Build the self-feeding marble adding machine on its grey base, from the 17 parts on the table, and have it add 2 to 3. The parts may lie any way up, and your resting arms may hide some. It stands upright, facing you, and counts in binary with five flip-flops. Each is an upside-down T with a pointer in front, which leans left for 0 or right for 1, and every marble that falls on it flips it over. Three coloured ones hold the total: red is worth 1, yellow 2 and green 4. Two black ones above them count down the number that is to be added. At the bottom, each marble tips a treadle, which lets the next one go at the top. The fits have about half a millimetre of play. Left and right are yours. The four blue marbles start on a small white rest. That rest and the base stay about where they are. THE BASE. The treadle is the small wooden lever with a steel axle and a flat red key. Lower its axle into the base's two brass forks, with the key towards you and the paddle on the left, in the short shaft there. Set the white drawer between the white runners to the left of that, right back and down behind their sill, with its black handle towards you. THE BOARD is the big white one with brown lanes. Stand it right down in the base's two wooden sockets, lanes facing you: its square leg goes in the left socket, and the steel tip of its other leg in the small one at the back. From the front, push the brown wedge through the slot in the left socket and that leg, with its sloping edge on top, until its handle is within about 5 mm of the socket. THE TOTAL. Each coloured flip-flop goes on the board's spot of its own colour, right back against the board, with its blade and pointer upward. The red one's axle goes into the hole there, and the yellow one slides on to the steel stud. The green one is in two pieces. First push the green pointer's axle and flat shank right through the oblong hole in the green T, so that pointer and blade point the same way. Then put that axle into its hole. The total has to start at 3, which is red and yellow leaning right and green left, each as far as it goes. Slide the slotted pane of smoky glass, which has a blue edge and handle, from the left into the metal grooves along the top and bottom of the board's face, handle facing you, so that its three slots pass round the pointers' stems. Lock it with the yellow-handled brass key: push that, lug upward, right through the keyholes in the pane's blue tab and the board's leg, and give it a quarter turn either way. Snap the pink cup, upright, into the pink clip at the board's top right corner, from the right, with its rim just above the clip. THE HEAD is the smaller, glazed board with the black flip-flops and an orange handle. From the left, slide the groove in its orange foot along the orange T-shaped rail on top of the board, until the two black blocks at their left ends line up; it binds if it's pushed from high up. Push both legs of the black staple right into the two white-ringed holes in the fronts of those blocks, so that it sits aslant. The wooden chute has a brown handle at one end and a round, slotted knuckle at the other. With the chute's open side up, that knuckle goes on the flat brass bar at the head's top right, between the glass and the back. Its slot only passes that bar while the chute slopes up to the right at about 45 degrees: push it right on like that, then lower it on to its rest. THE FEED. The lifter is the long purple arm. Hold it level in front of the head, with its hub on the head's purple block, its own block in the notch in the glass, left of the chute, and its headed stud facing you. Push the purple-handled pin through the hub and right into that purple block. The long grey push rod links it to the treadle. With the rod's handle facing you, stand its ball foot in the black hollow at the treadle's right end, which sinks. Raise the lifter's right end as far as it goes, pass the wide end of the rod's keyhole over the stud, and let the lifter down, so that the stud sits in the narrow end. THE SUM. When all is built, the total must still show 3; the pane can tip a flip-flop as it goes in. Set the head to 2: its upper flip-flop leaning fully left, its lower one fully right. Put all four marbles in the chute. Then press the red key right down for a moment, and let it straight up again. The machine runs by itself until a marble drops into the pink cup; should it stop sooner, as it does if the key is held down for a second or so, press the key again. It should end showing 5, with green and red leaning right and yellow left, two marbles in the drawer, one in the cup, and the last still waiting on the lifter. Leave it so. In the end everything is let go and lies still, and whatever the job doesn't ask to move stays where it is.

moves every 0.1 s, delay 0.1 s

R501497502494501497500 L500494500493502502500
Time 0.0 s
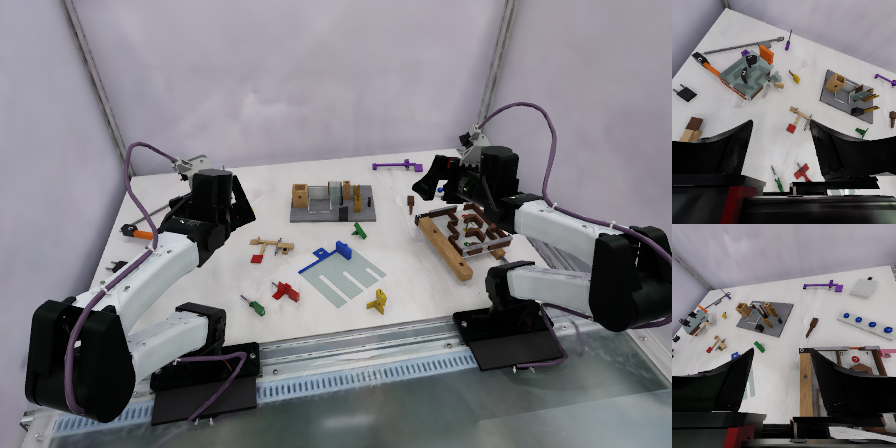C540 R553638453455519587588528539090 L434642426471536589590478538090

R502494504487503494500 L499488500487505504500
R504488504482504491500 L499480500481507505500
R505486503480504489500 L499473499480509505500
R508493495478505487500 L500476494478510505500
R511499489476504485500 L500481489475512504500
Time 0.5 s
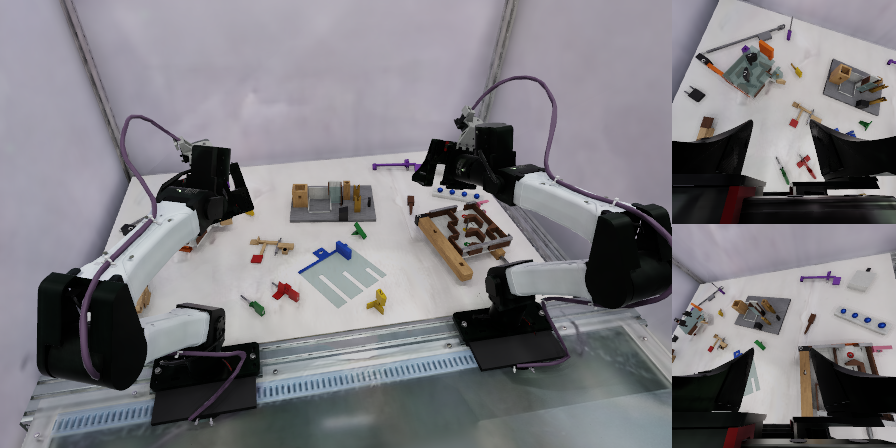C540 R553633456460538583591528531090 L434636427474552582592488536090

R513497484476504484500 L500483485474512503500
R515496481476504483500 L500482482474512501500
R517496477476503482500 L501482479474513500500
R519495473476502482500 L502483476473513498500
R522494470477502481500 L503482474473513497500
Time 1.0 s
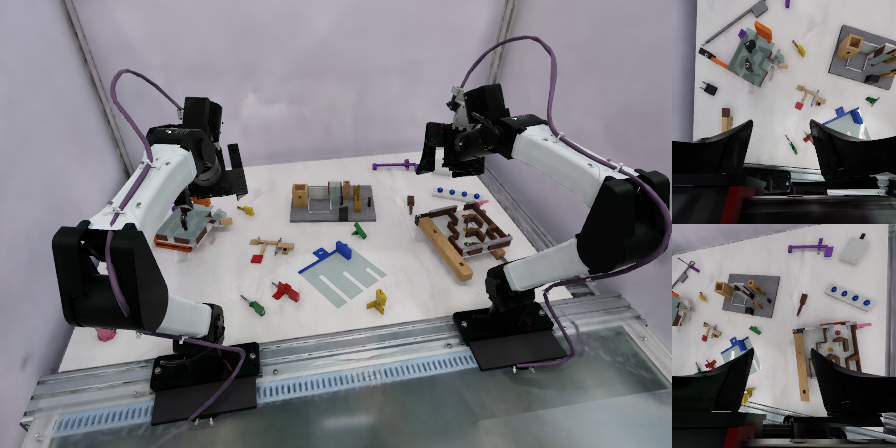C540 R556628453471564572596520521090 L433628425482573565596498528090

R523492467477501480500 L504481472473512495500
R521493468480500482500 L504487475480510496500
R518496472484500485500 L504494479487507497500
R516500476487500488500 L503500483493505498500
R514500480490499490500 L502498489496504499500
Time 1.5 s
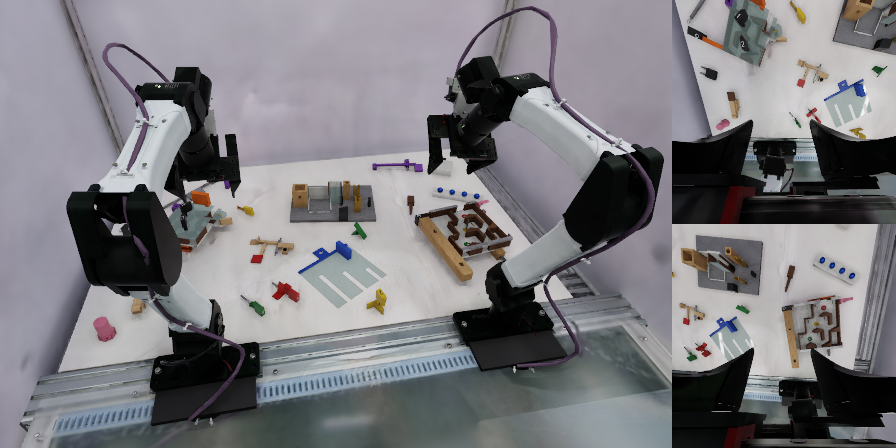C540 R560624446483581557598508517090 L433624419490587549598500521090

R512496485492499491500 L501496494499503500500
R510494487494499492500 L500495496
R510493488494499492500 L500494498
R508495490496499494500 L500494500
R506497493497499495500 L500495501
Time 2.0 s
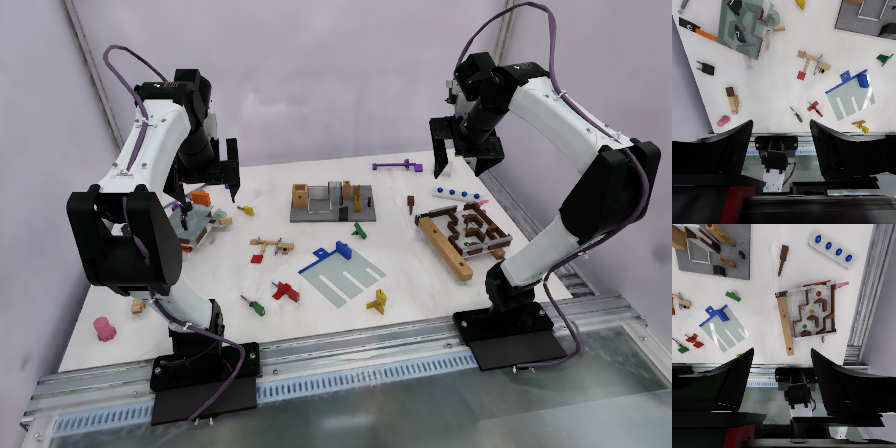C540 R563623442488586550599504516090 L433623418491588547598500518090

R505498495498499496500 L500497500
R504498496499499496500
R504497498500499497500
R503497498500499497500
R503497499
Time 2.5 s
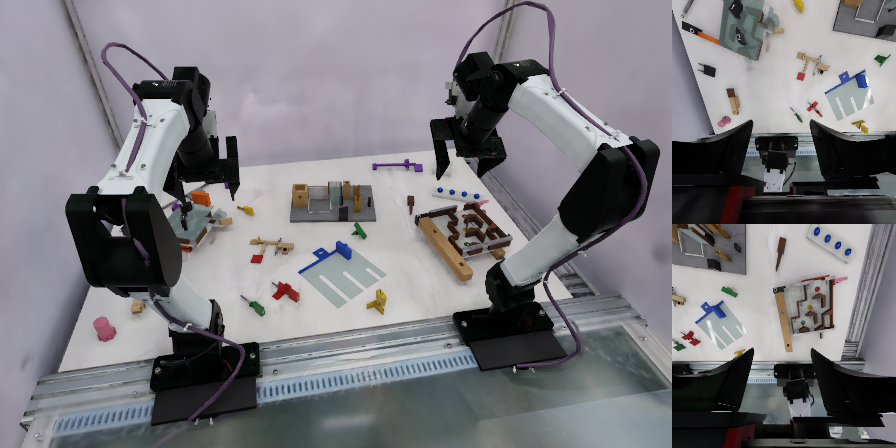C540 R563623441490587549599502516090 L433623418491587548598500518090

R502498499
hold
hold
hold
hold
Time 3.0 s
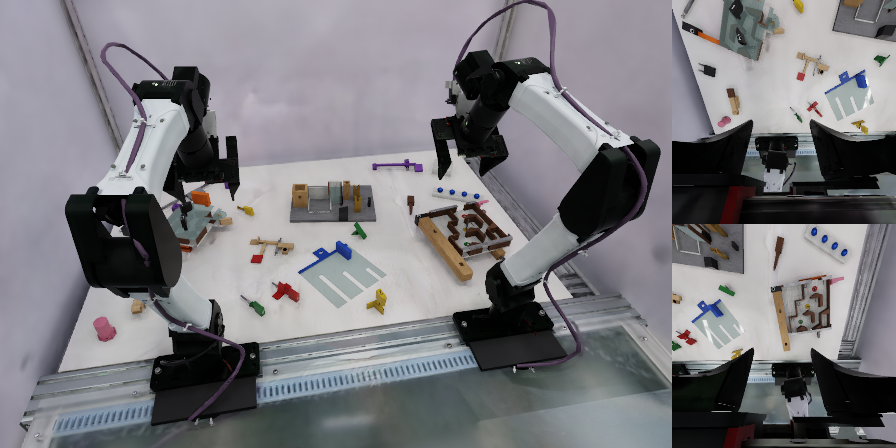C540 R564622441491587549599500517090 L433623418491587548598500518090

hold
R486507503501495501500
R473514506501490502500
R465519508501487503500
R460525510501486503471
R457525510502485504471
R454523510503484505480
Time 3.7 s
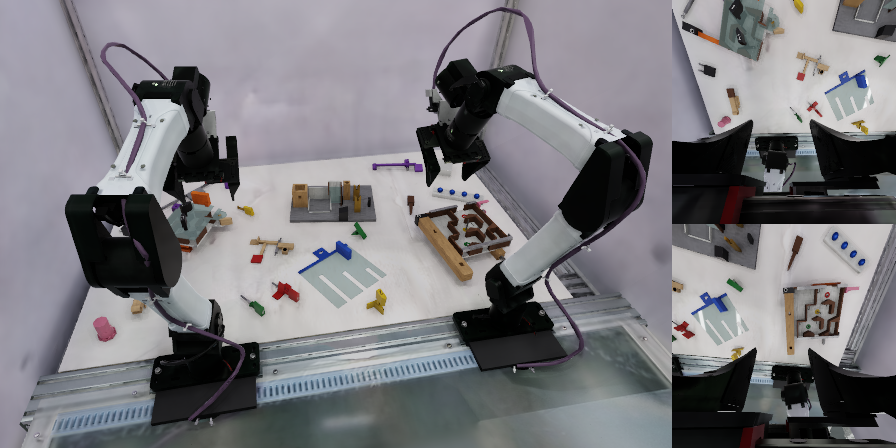C540 R555627441486587547595500530072 L433623418491587548598500518090

R452522509504484506500
R451521508504484506500
R450522507504484506500
R450522506503484506500
R450522505503484507500
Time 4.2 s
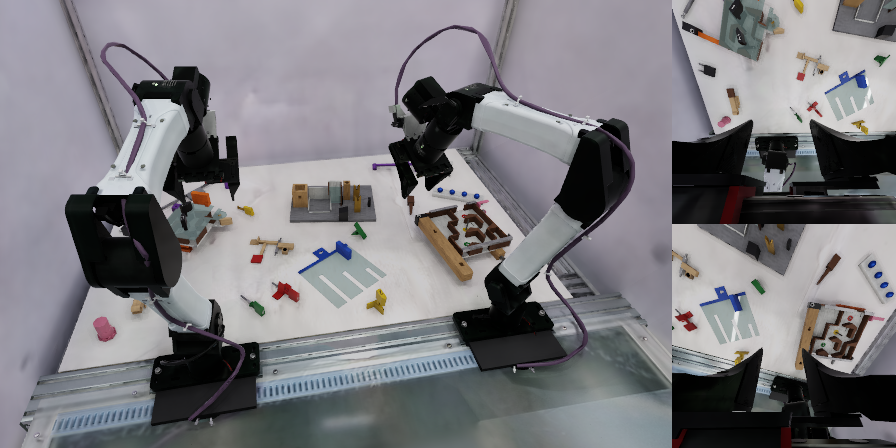C540 R539635442475586545587500549061 L433623418491587548598500518090

R450522504503484507500
R450522503503483507500
R449522503503483507500
R450522503503483507500
R448518504504483508500
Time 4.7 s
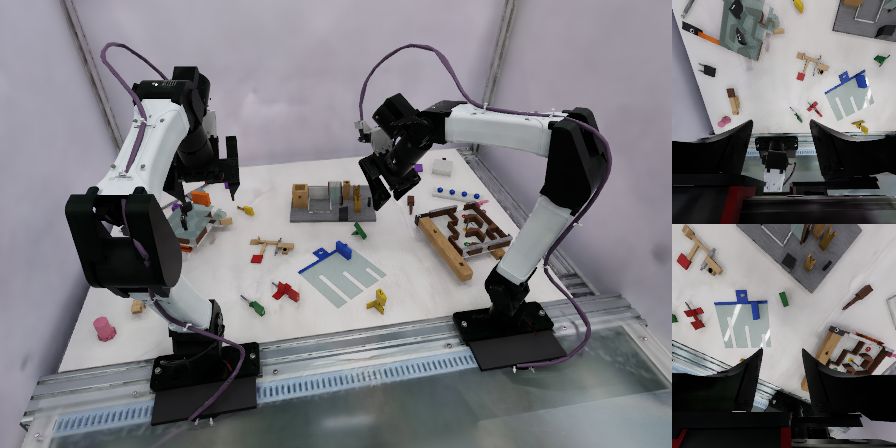C540 R521644442463584540574501567061 L433623418491587548598500518090

R447513504504483509500
R445508505505483510500
R456502505504486510500
R455501506504486510500
R452502506504485510500
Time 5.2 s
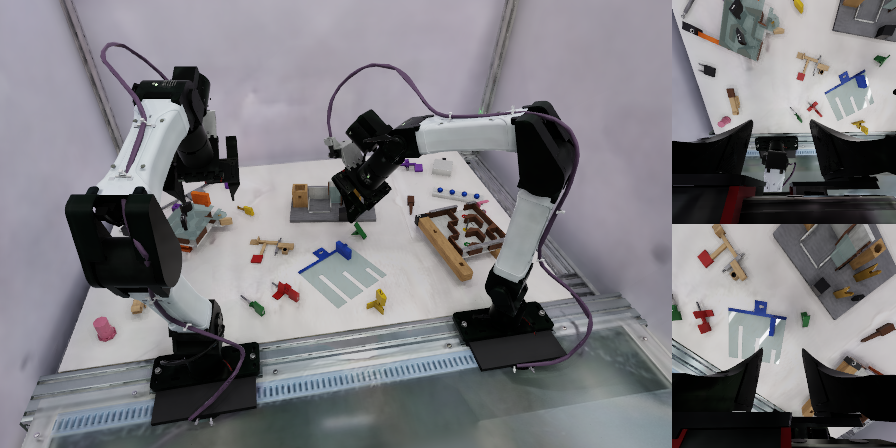C540 R508651442455582534562502578061 L433623418491587548598500518090

R446507504504483510500
R444513501504481509500
R445513500503481509500
R444510502504481509500
R443508503504481510500
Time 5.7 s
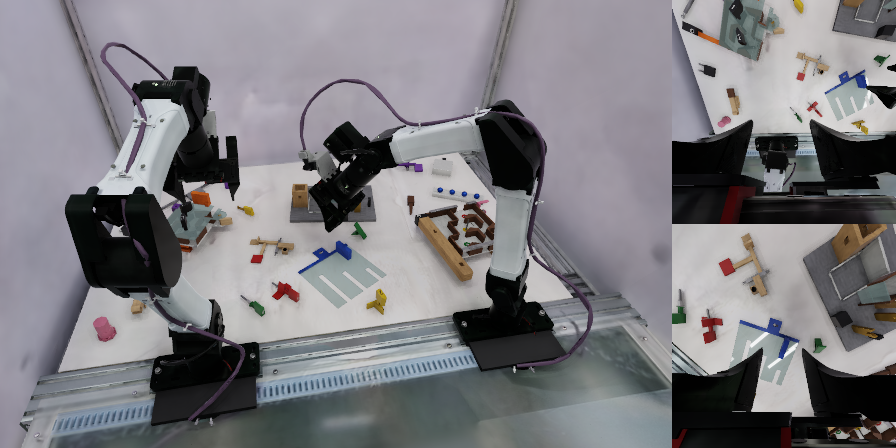C540 R493659442447581527547501588061 L433623418491587548598500518090

R443509502504481510500
R447510500503481510500
R460505499502485509500
R464503499502487509500
R467500498502488508500
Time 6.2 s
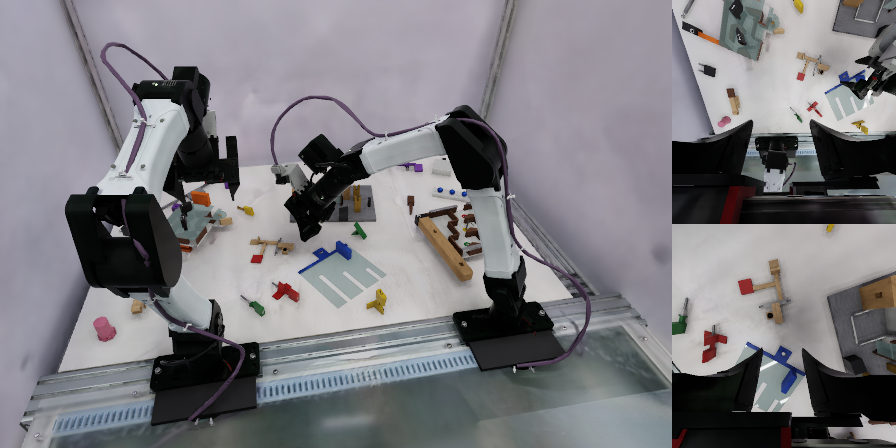C540 R477667442440578518529500596061 L433623418491587548598500518090

R465500499502488509500
R468502498502489508500
R474503497501490507500
R478500497500491507500
R479498498500492507500
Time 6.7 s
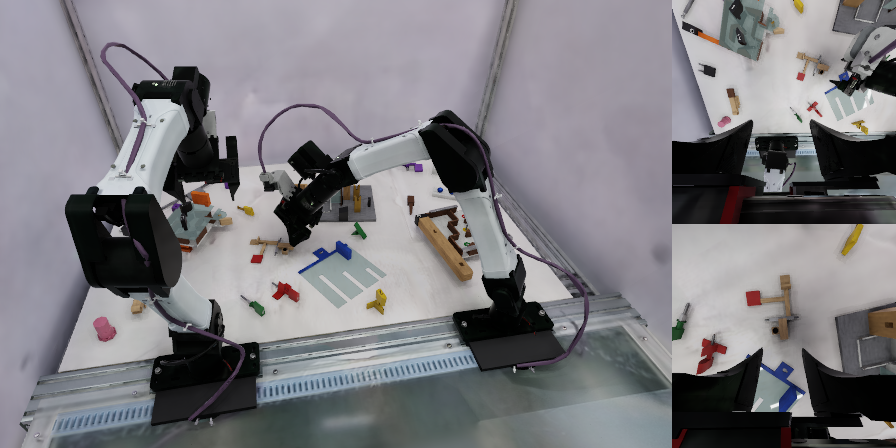C540 R470670442437576514520499598061 L433623418491587548598500518090

R480497499500493506500
R481498499500494506500
R482500498500494505500
R484501497499494505500
R486498497499495505500
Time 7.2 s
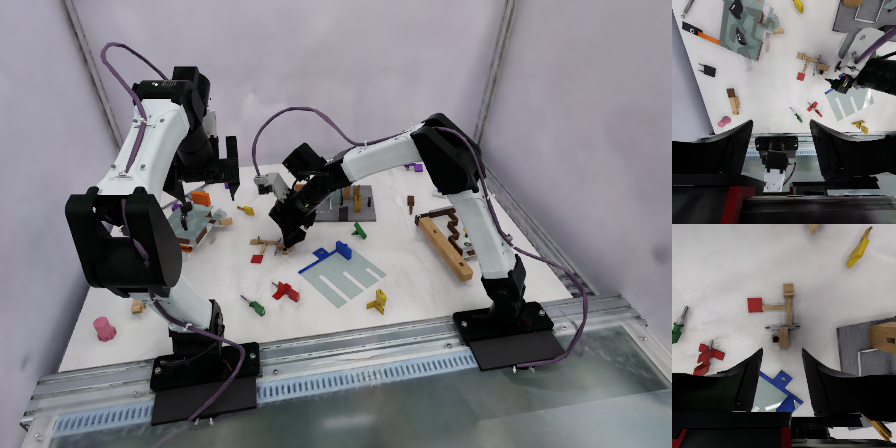C540 R466672442436576512516498599061 L433623418491587548598500518090

R488496497499496505500
R490494498499496505500
R490494497499496506500
R491494497499496505500
R491495497499497505500
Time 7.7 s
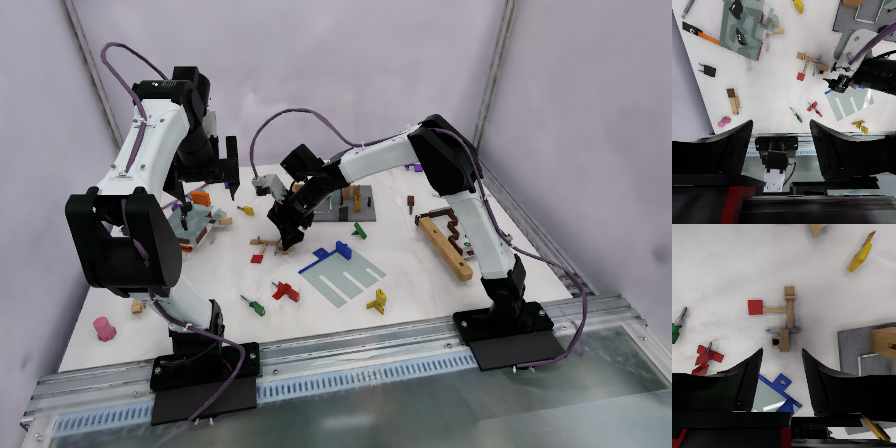C540 R465672442435575511514498599061 L433623418491587548598500518090

R493496498499498504500
R494497499499498504500
R496498499
hold
hold
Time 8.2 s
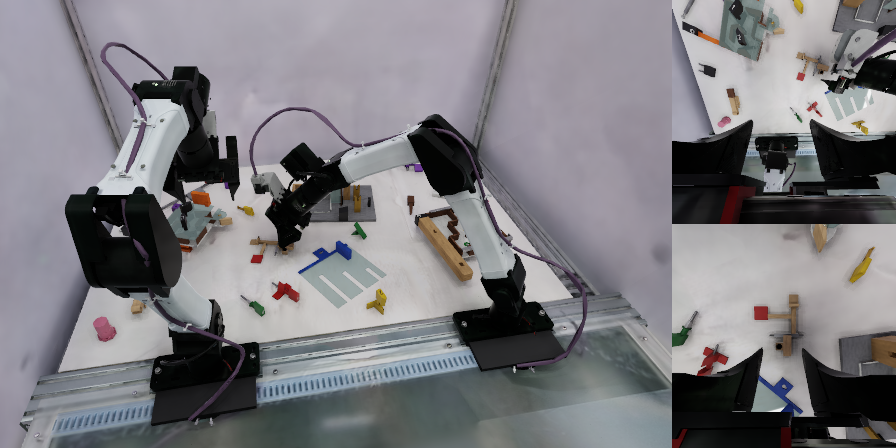C540 R463671441431572508511499599061 L433623418491587548598500518090

R502502501
R503502501
R503502501
R503502501
R503502501
R503502501
R502502500
R502502500
R502502499
R502502500
R502502499
R502502499
R502502499
R502502500
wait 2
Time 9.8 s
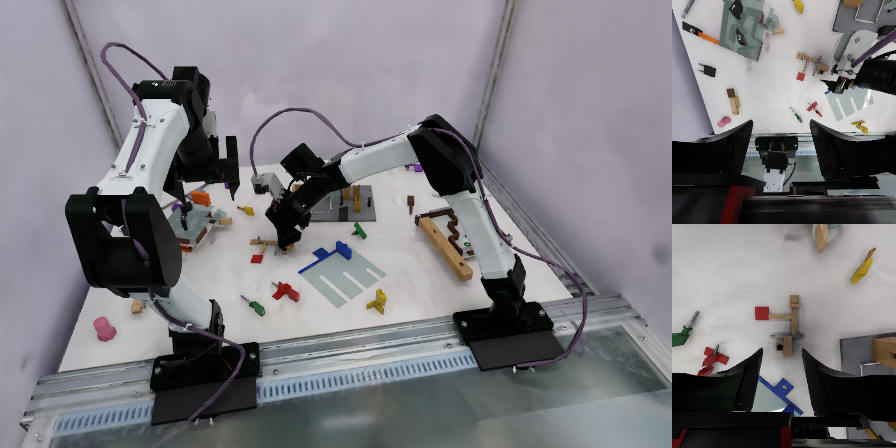C540 R463671441431572508511500599061 L433623418491587548598500518090

hold
R501508502
R501514504499501500500
R501515504
R499516505
R497512504
R495508504
R495506504501500503500
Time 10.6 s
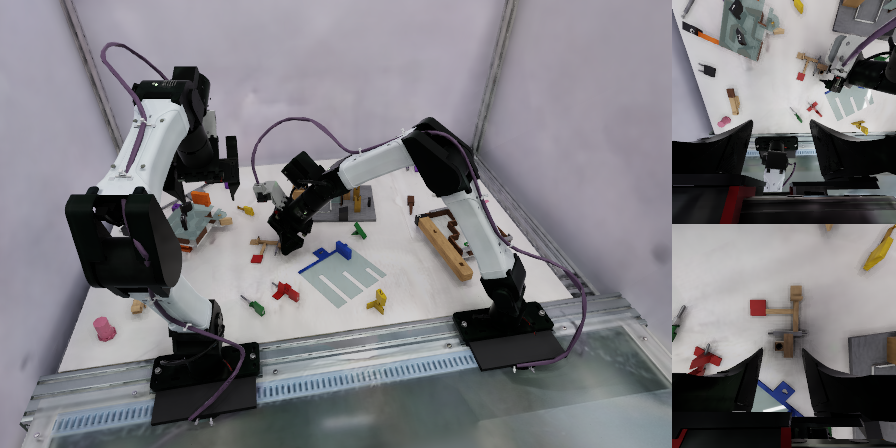C540 R464677441433574507511501599061 L433623418491587548598500518090

R495506503
R495506503
R495505503
R495505503
R496505503
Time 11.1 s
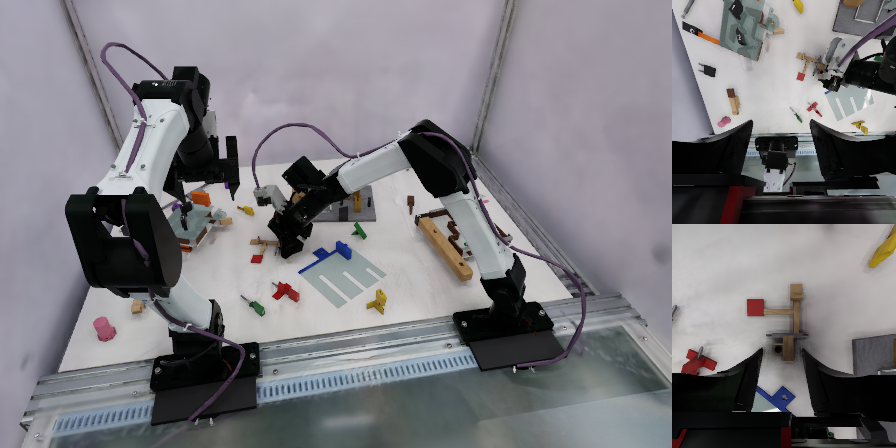C540 R464680441433574507511501599061 L433623418491587548598500518090

R496503502
R496501502
R496499502
R496499502
R496499502
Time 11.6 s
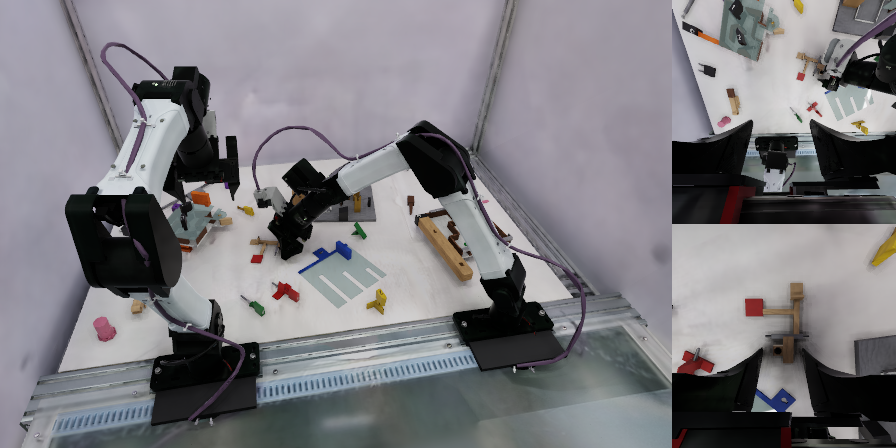C540 R464681441433574507511500599061 L433623418491587548598500518090

R496499502
R497499502
R498499501
R498499501
hold
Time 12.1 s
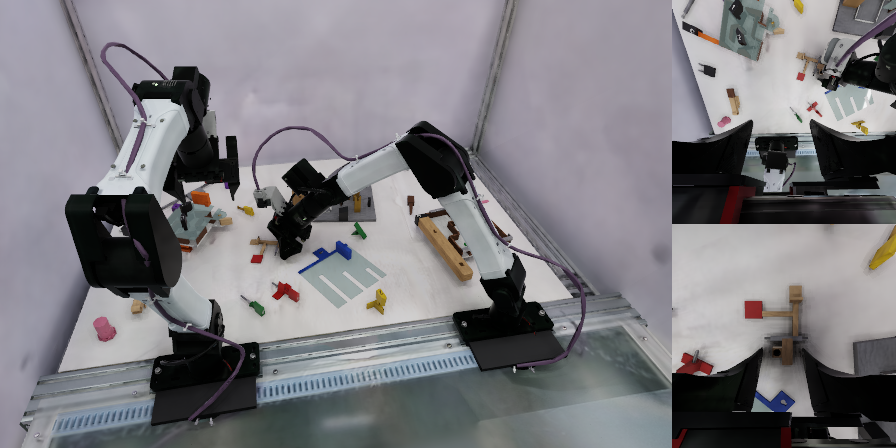C540 R463681442432573508511500599061 L433623418491587548598500518090

hold
R500499500499500500460
R500499499499500500460
R500499500500500500460
R499499499500500500470
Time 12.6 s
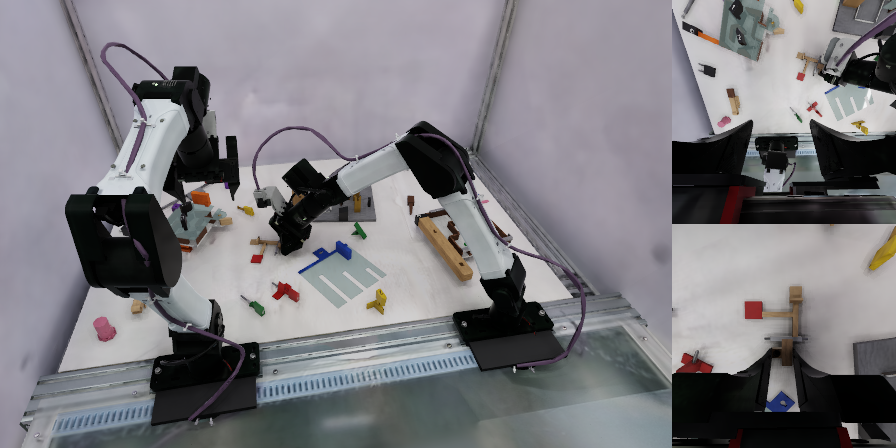C540 R463681442431572507511500599031 L433623418491587548598500518090

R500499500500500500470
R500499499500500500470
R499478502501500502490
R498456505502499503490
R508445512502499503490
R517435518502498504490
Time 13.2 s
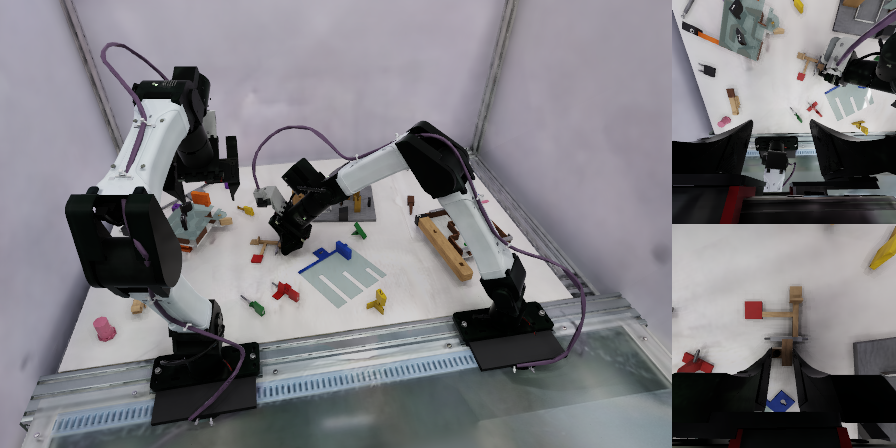C540 R463680442432573507511501599031 L433623418491587548598500518090

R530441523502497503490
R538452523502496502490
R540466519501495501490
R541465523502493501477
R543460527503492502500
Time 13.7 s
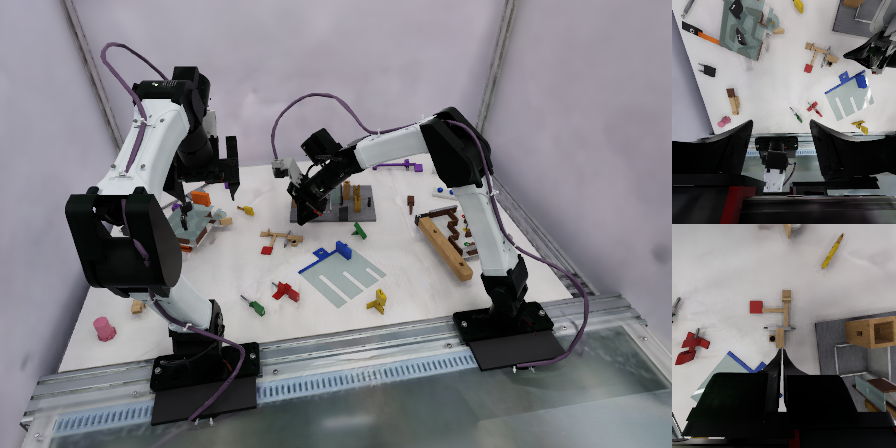C540 R474667453431572507512501599000 L433623418491587548598500518090

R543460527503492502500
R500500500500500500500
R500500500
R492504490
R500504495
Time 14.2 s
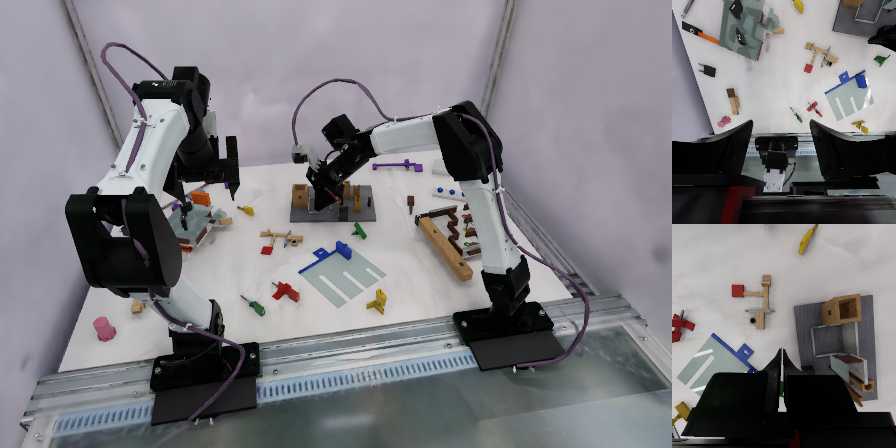C540 R482664461430571506510501600000 L433623418491587548598500518090

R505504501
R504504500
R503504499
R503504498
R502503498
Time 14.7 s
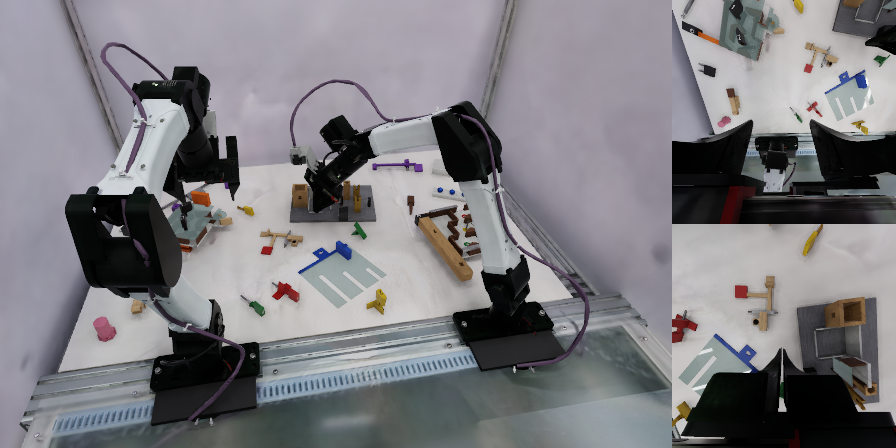C540 R482664461430571506510501600000 L433623418491587548598500518090

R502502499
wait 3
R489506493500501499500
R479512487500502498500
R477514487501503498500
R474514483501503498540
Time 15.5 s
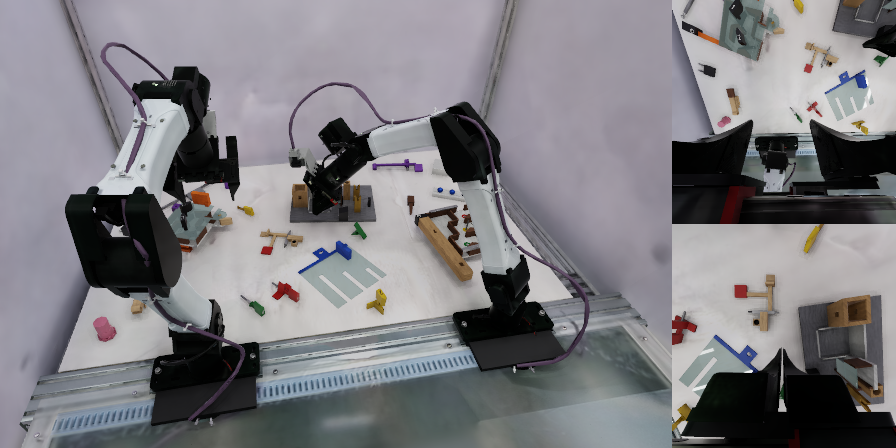C540 R481666459431572506511502599000 L433623418491587548598500518090

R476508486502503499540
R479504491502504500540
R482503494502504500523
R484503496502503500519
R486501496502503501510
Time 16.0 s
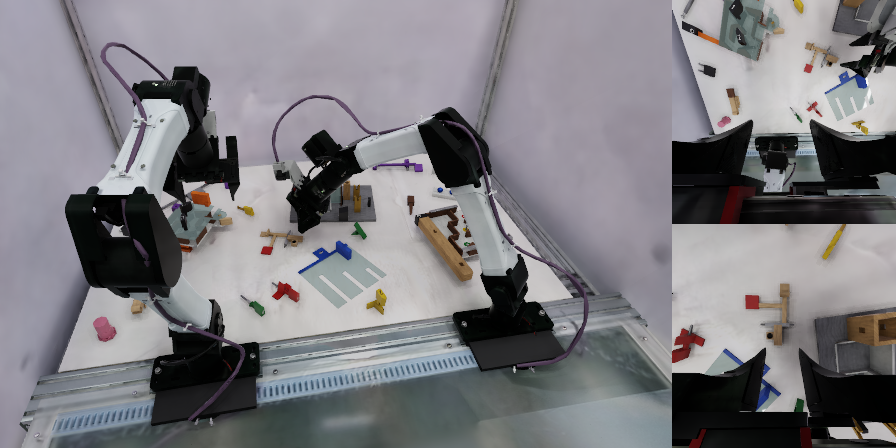C540 R474670453433574507512501599055 L433623418491587548598500518090

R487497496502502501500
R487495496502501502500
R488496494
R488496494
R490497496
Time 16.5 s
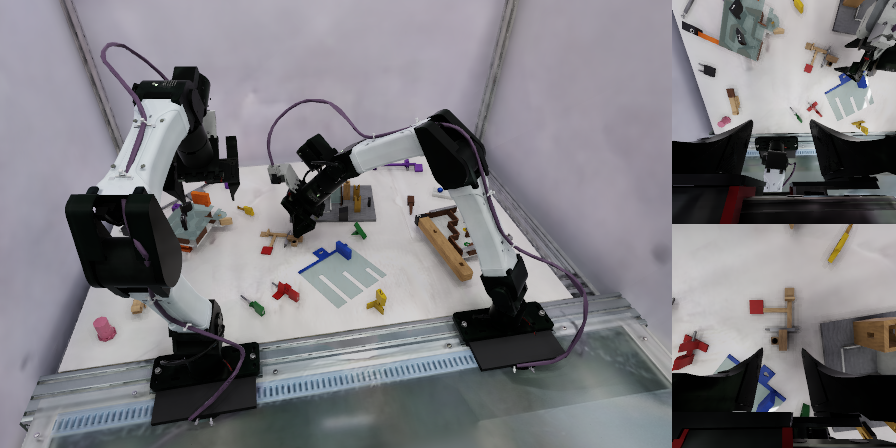C540 R471671450433573508513501599060 L433623418491587548598500518090

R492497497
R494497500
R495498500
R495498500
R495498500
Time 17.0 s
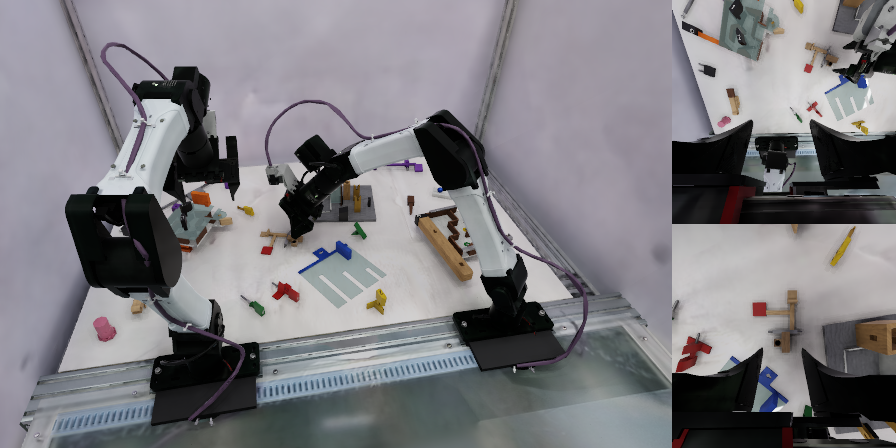C540 R470671450432573508513501599060 L433623418491587548598500518090

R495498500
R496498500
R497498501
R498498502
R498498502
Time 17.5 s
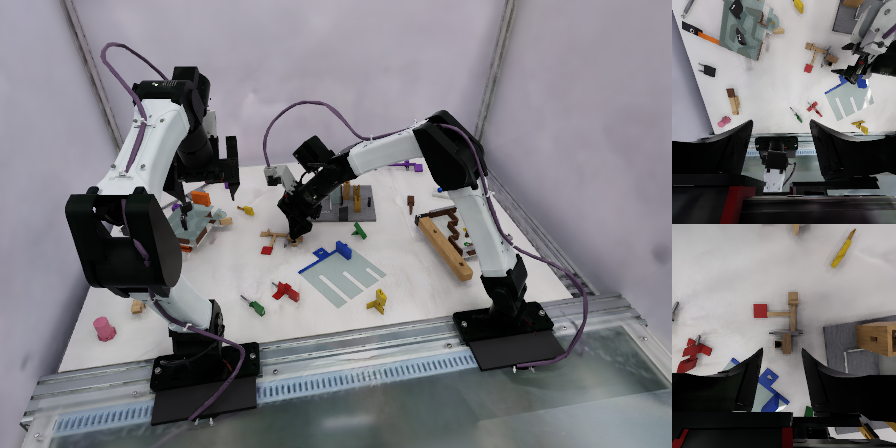C540 R469671449433573509514500599060 L433623418491587548598500518090

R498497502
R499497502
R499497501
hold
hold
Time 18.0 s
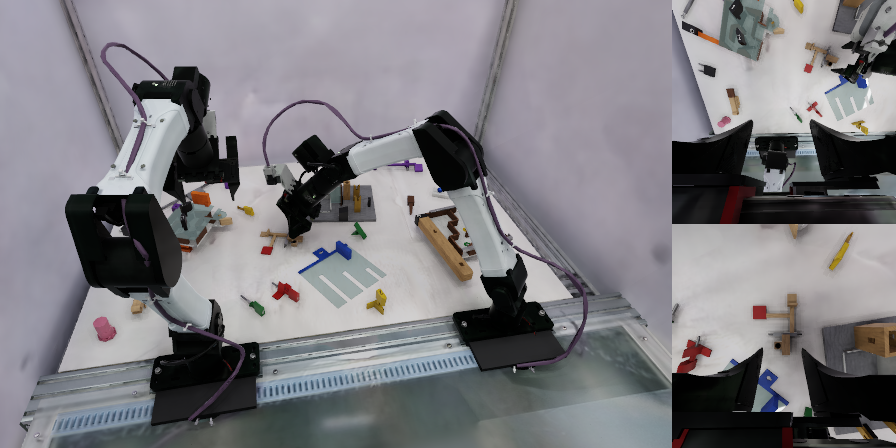C540 R469670450432573510514500599060 L433623418491587548598500518090

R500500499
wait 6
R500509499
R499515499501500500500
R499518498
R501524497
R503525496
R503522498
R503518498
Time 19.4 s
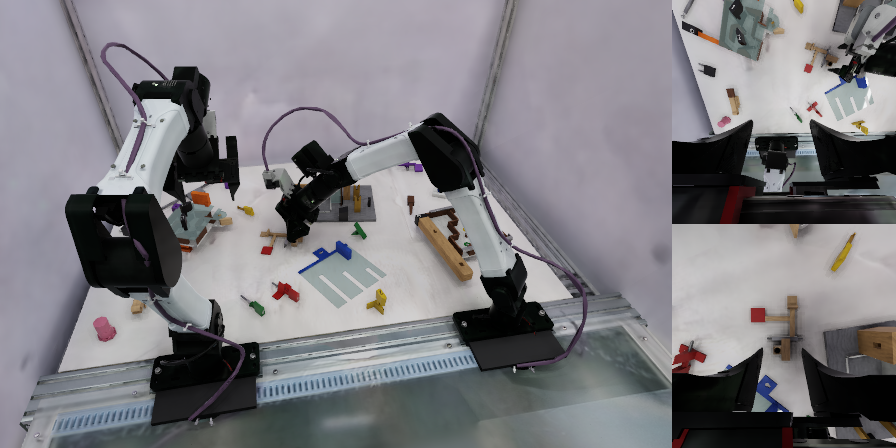C540 R467675450431572510514499599060 L433623418491587548598500518090

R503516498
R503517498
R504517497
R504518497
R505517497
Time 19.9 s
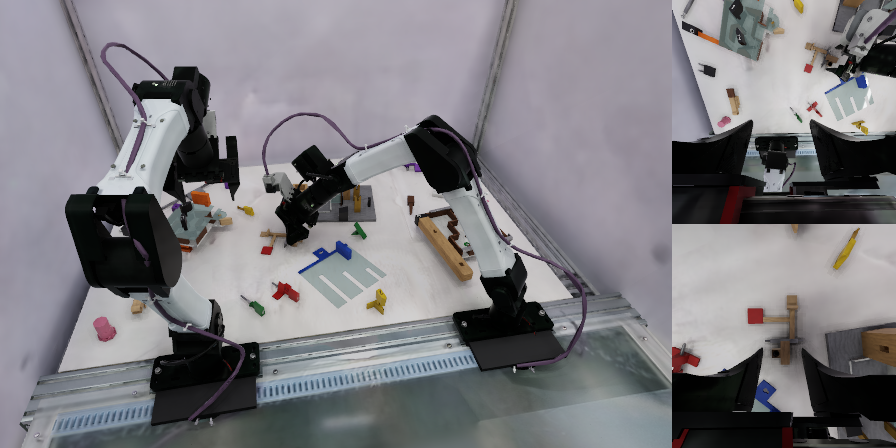C540 R467677450431571511514498599060 L433623418491587548598500518090

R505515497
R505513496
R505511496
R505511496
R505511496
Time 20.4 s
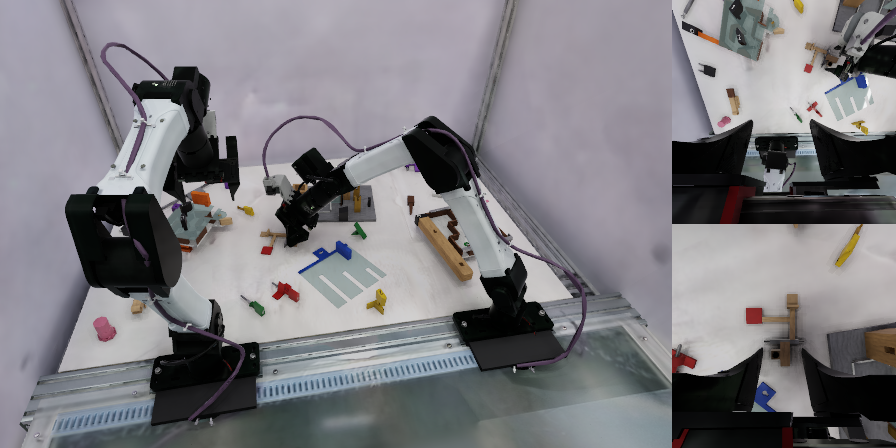C540 R467678450431571511514498599060 L433623418491587548598500518090

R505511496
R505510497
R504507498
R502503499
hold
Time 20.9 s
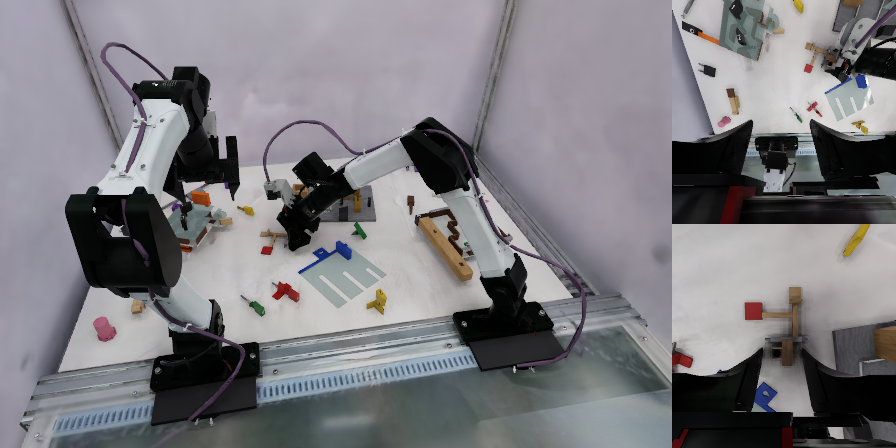C540 R468681449432573510514499599060 L433623418491587548598500518090

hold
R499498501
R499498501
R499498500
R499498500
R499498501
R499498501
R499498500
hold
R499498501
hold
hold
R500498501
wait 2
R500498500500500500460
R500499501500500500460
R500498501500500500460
